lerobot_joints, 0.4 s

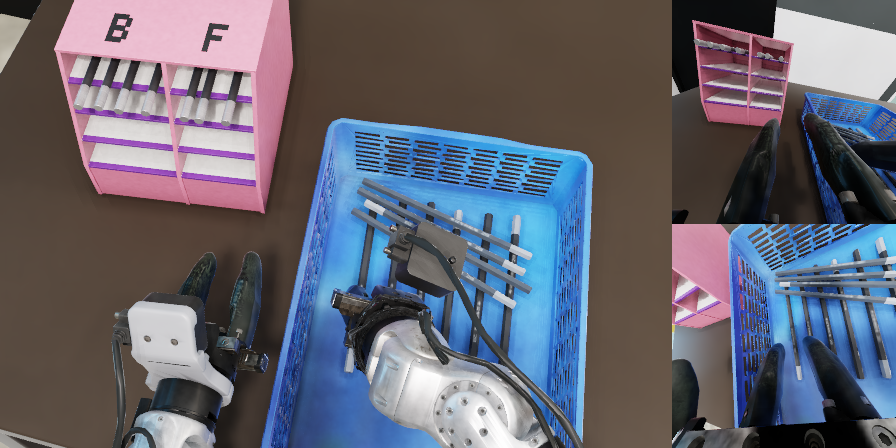R joints -47 -6 41 16 86 34 -53, 340 50 61, 56 31 -77, 14 -95 -28, 20. L joints 12 3 1 -20 -12 8 7, 315 166 107, 99 11 -9, 13 -96 24, 25. Camera 77 0 730, 43 14 -89, 30 -95 0
{"right_j1.pos": -46.5, "right_j2.pos": -5.5, "right_j3.pos": 41.4, "right_j4.pos": 15.8, "right_j5.pos": 86.2, "right_j6.pos": 34.1, "right_j7.pos": -52.9, "right_grip.pos": 29, "left_j1.pos": 12.4, "left_j2.pos": 2.9, "left_j3.pos": 1.1, "left_j4.pos": -19.7, "left_j5.pos": -11.8, "left_j6.pos": 8.4, "left_j7.pos": 7.0, "left_grip.pos": 35}

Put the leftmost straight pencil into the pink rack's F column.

{"right_j1.pos": -45.2, "right_j2.pos": -0.7, "right_j3.pos": 46.3, "right_j4.pos": 27.8, "right_j5.pos": 78.6, "right_j6.pos": 27.0, "right_j7.pos": -43.3, "right_grip.pos": 27, "left_j1.pos": 12.4, "left_j2.pos": 2.9, "left_j3.pos": 1.1, "left_j4.pos": -19.7, "left_j5.pos": -11.8, "left_j6.pos": 8.4, "left_j7.pos": 7.0, "left_grip.pos": 34}
